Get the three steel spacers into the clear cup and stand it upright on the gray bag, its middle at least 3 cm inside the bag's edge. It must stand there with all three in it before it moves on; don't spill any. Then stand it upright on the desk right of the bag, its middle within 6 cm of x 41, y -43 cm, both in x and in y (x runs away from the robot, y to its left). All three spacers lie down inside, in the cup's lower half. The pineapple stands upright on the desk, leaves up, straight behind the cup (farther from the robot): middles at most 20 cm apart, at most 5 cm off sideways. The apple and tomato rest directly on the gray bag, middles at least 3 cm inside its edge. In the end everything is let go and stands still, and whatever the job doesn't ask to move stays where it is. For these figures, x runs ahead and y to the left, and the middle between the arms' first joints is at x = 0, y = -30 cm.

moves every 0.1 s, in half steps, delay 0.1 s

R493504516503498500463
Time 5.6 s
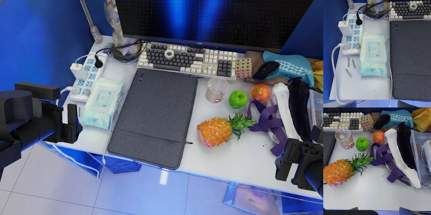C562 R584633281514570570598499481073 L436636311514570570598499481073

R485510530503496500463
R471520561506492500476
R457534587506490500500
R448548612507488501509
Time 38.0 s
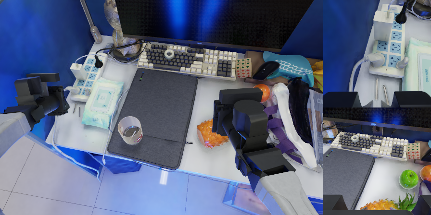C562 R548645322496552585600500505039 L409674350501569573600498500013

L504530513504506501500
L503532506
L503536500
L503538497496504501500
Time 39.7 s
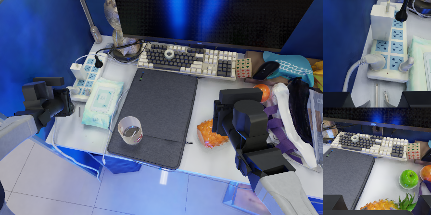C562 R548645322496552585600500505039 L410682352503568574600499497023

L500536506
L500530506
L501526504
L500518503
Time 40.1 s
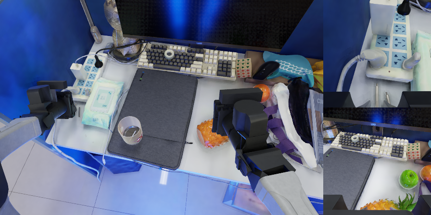C562 R548645322496552585600500505039 L410687353503567574600499497023

L501514501
L501510501
L500510500
L501510499
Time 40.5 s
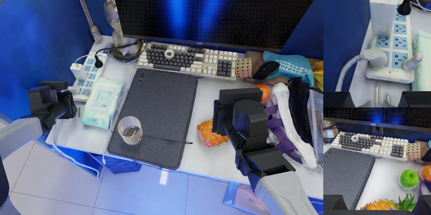C562 R548645322496552585600500505039 L409687353503566575600499497023

L501512499
L501510496
L500506497
L500504497
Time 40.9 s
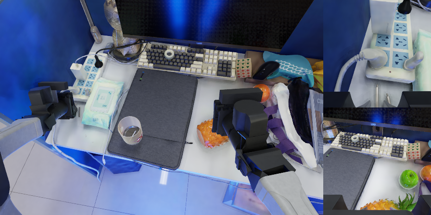C562 R548645322496552585600500505039 L409688353503567575600499497023

L500504497
L500504497
L499504499
L499504499
L499504499
L500504497
L500504497
L499504499
L500504497
L500504497497500500477
L500504497497500500477
L500504497499500499490
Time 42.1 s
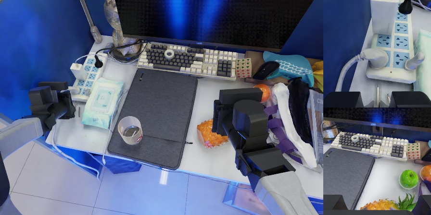C562 R548645322496552585600500505039 L409688353502566575600500498003

L501504496
L503504497
L503504497
L503504497
L500504497
L503504497
L503504497
L503504497
hold
L500502497
L503502497
L503502497
L503502497
L500504497
L500502497
L501502499
L504476499
L503450500501500499497
L510418496
L517386489
L534358483499504501497
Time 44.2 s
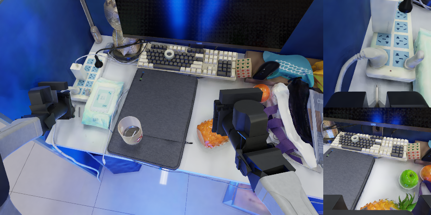C562 R548645322496552585600500505039 L410688350503570571600498498003

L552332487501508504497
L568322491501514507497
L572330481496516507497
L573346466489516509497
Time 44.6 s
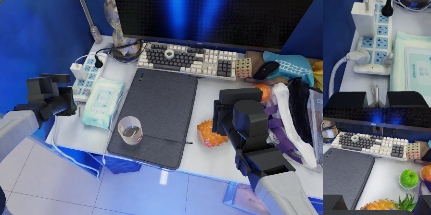C562 R548645322496552585600500505039 L421671348509574566599497489000

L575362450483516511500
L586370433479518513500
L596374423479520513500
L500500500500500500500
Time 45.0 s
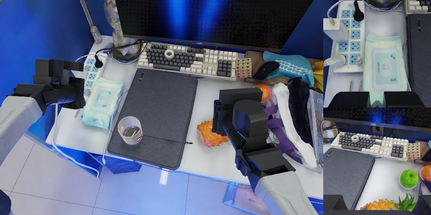C562 R548645322496552585600500505039 L437657342516582554597497476000

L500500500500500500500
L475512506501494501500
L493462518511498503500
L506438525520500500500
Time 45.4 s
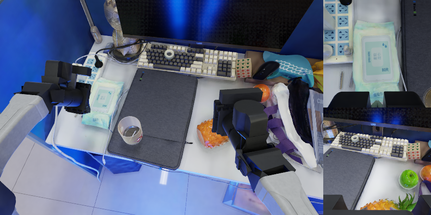C562 R548645322496552585600500505039 L436665338516587547597495477000

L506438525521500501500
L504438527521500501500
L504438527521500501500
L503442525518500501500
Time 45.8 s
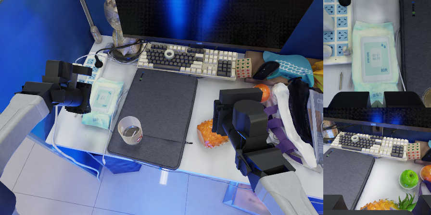C562 R548645322496552585600500505039 L437663339516586548597495476000

L500452517516500501500
L497464509513498501500
L494478503507498501500
L496490504
